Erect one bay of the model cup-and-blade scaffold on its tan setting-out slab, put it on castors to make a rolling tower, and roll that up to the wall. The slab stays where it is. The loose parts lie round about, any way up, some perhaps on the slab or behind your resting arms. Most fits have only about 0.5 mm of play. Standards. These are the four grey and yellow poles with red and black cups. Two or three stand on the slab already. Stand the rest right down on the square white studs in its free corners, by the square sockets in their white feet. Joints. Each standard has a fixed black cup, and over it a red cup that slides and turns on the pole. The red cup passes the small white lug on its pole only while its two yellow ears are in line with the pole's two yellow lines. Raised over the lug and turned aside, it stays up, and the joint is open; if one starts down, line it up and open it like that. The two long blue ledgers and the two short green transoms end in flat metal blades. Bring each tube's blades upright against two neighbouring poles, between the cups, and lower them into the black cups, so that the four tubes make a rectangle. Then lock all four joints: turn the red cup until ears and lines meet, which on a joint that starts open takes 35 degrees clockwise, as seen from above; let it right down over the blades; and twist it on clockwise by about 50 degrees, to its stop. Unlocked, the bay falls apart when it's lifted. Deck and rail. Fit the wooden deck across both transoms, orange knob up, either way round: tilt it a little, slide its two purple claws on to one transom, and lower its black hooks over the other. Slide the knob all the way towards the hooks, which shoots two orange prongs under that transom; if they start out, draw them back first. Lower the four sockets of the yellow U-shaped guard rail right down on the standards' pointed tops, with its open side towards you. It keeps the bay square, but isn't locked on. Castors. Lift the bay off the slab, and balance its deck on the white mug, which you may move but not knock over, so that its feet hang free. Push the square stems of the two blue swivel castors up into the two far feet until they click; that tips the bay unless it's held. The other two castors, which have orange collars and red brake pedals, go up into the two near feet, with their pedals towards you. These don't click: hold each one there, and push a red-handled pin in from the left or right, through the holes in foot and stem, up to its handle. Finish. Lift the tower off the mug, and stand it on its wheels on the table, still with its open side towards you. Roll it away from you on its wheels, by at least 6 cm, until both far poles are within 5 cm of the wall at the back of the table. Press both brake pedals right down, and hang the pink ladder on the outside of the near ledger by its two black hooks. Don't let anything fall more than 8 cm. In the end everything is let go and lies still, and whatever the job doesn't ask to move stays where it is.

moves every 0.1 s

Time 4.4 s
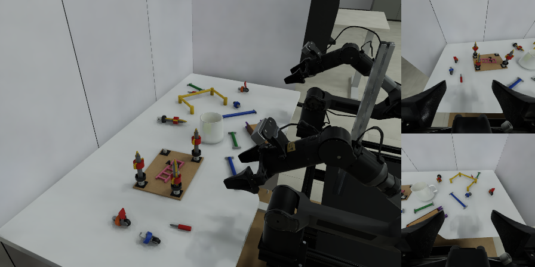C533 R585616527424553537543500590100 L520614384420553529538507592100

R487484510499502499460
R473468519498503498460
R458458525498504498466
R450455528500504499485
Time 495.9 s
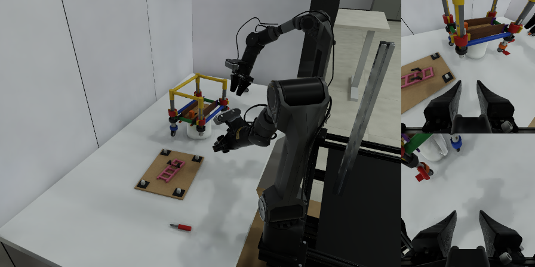C533 R537643547466591476461510592047 L517645455457563565581495558033

R508500527505512497500 L490509463496499495500
R509500531506515497500 L488509457495498494500
R507499525505511498500 L492509467496498495500
R507500524505511498500 L493508467496497495500
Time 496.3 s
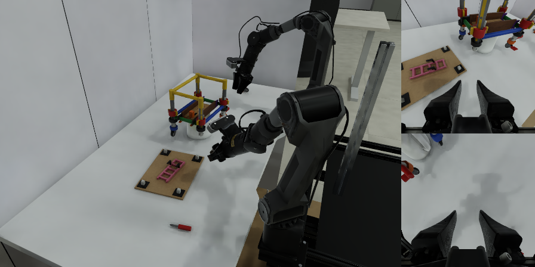C533 R539644554467593483474508596047 L513646444459566563579492560033

R507500527505512497500 L491508463496496495500
R508500531506514496500 L488509456495495494500
R507500525505511497500 L493509467496497495500
R507501525505511497500 L494508467496496495500
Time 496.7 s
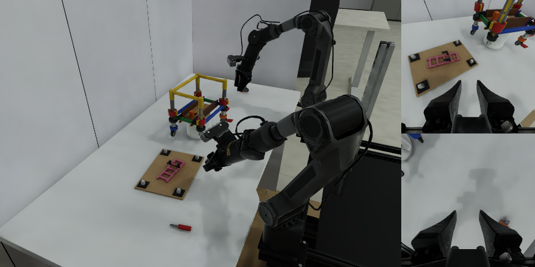C533 R541644560469594490486506599047 L509646433458569559575490565033

R508502527505512497500 L492508463496493495500
R509502531505515496500 L490508456496490495500
R507501525504511497500 L495508468496493496500
R508501525505511497500 L496508468495493496500
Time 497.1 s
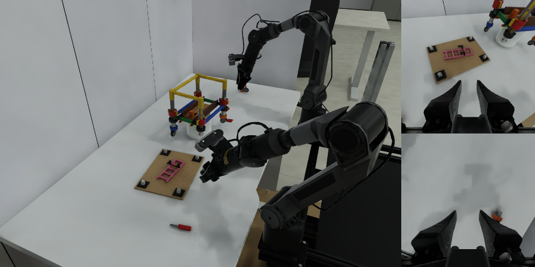C533 R543644567472596497499503600047 L505646422455571554569490572033

R508501527505512497500 L494507463495490495500
R510501531506514496500 L492508456495487494500
R508501525505511497500 L497508468496491495500
R508501526505512497500 L498507469496491495500
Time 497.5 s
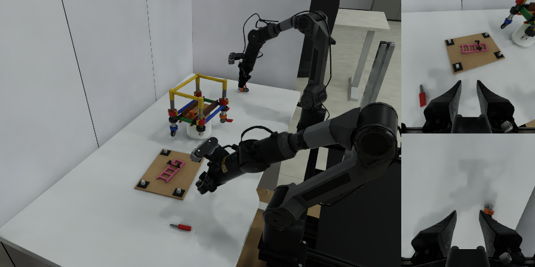C533 R546645573476597503512500599047 L502646410451575545560492580033

R509501529505513497500 L497506465495488494500
R510501532505515496500 L496506460495486494500
R511500535506516496500 L496504458494485494500
R511500534506516496500 L496501460495485495500
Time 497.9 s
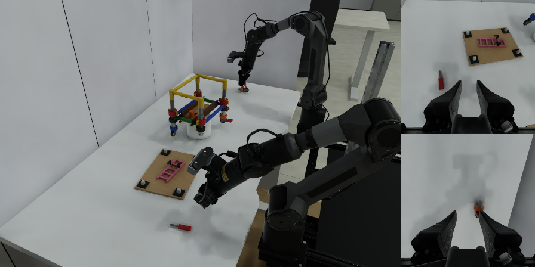C533 R548646582481598510529495596047 L500648396448580531545495589033

R511500532506515496500 L496500464495487496500
R508500524505510497500 L498500476497491497500
R506499515503505498500 L499499480498493497500
R504499509503502499500 L499499482498494497500
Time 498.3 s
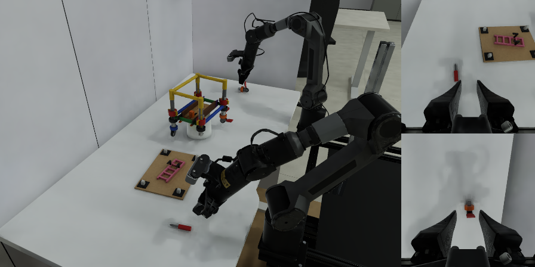C533 R550646587486598515538492592047 L499647387448583521534498594033

R503499507 L499499483498494497500
R503499506 L500499486498494497500
R503499506 L500500488499495497500
R502499505 L500500490500495498500
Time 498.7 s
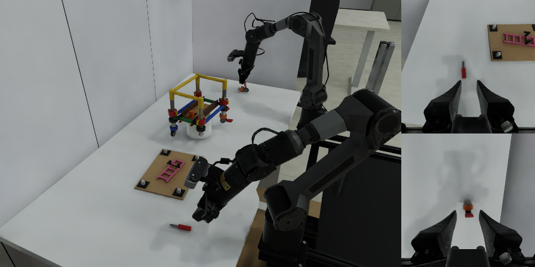C533 R551646588486598516539490592047 L499647382448584515529501596033

R501499504 L500500491500496498500
R500499502 L499500492500497498500
L499500492500497498500
L499499494500497498500
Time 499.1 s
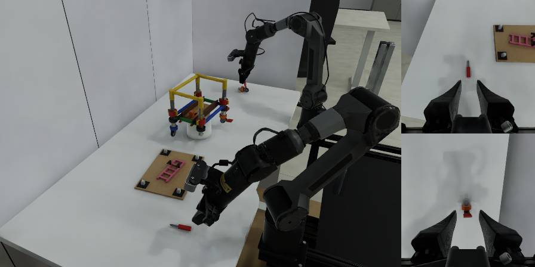C533 R551646589486598517539490592047 L499646379448584512525502597033

L500500497
hold
hold
hold
